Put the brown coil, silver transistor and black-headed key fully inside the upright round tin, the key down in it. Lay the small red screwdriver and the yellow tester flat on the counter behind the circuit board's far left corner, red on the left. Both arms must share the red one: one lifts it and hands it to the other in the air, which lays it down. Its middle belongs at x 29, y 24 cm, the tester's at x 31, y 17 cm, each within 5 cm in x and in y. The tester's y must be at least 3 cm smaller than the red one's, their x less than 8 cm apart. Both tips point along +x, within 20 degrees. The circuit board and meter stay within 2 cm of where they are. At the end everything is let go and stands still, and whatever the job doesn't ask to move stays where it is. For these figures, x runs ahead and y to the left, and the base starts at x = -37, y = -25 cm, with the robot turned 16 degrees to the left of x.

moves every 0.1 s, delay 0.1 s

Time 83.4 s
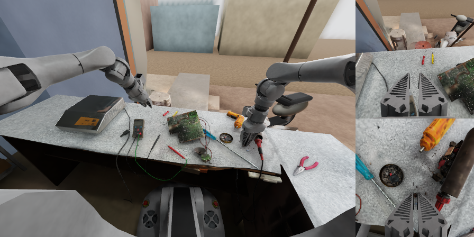C536 R595641377500600501600500509012e607528310 L454610430514582556597500475031e406516312 E500536

R485478517503500500500
R471489531505500500500e482491514
R464496538506500499500e474496518
R463497540506499499500
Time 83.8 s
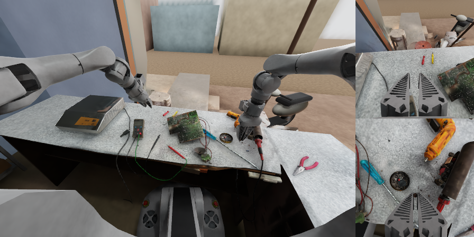C536 R588635384500600504600499508012e604525313 L454610430514582556597500475031e406516312 E500536

R472500530505499499500
R478504519503500500500
R489503509
R495502503
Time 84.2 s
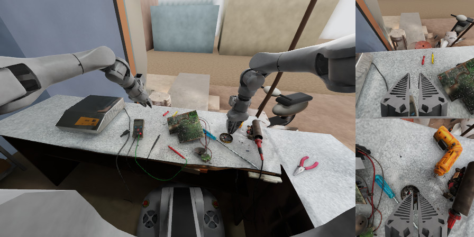C536 R578635395501599510600498509012e595526318 L454610430514582556597500475031e406516312 E500536

hold
hold
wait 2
R499505504
R499510507502500500500
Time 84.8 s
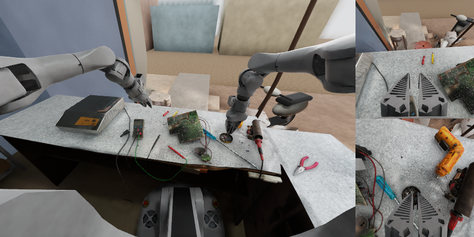C536 R577635396501599511600498508012e594527318 L454610430514582556597500475031e406516312 E500536

R499511504e498504501
R501509501
R501506499
R502504499
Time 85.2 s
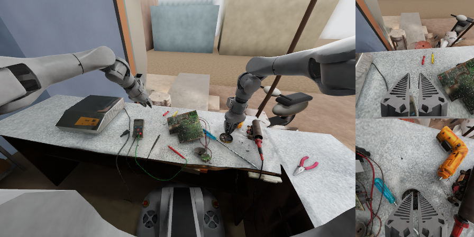C536 R576638397500599512600499508012e594528318 L454610430514582556597500475031e406516312 E500536

R503503499
R503502499
R502502499
R502502499
R502502499
hold
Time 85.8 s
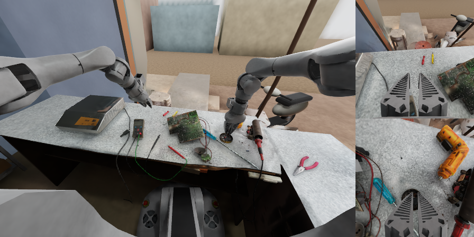C536 R577639397501599512600498508012e593529318 L454610430514582556597500475031e406516312 E500536

hold
hold
hold
R500500500500500500514
R500500500500500500509
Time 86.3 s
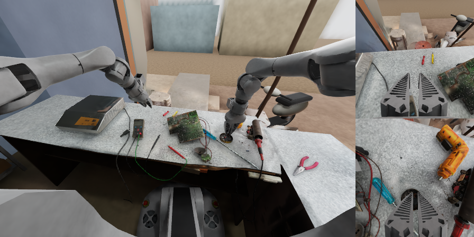C536 R577639397501599512600498508014e594529318 L454610430514582556597500475031e406516312 E500536

R500500500500500500505
hold
hold
hold
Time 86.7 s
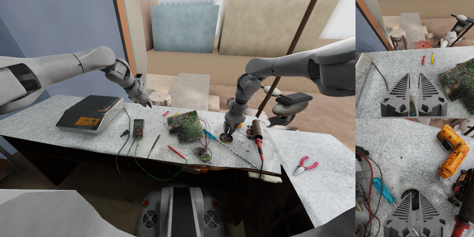C536 R577639397501599512600498509021e594528318 L454610430514582556597500475031e406516312 E500536

R501488499
R501476498
R501464486
R501459474
R503464477
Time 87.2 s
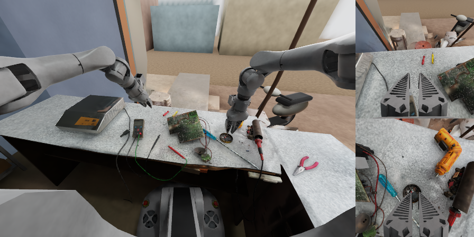C536 R577631392502599511600497509021e599523316 L454610430514582556597500475031e406516312 E500536

R503471484
R501484492
R500492499
R499497502
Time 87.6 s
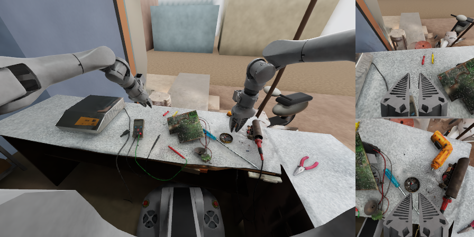C536 R578622386501599512600498509021e608516310 L454610430514582556597500475031e406516312 E500536

R499498501
R499498501
R500498501
hold
hold
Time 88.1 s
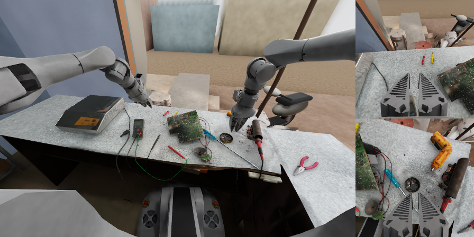C536 R578622386501599512600498509021e608516310 L454610430514582556597500475031e406516312 E500536

hold
hold
hold
hold
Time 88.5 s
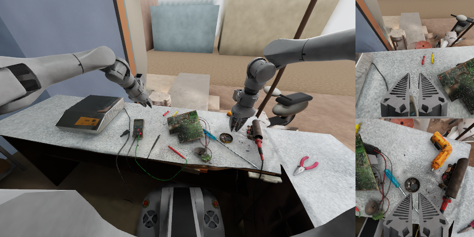C536 R578622386501599512600498509021e608516310 L454610430514582556597500475031e406516312 E500536

hold
hold
hold
hold
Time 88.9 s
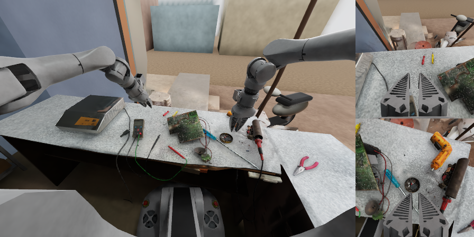C536 R578622386501599512600498509021e608516310 L454610430514582556597500475031e406516312 E500536

hold
hold
hold
hold
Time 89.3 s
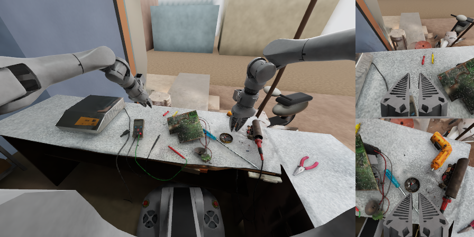C536 R578622386501599512600498509021e608516310 L454610430514582556597500475031e406516312 E500536

done
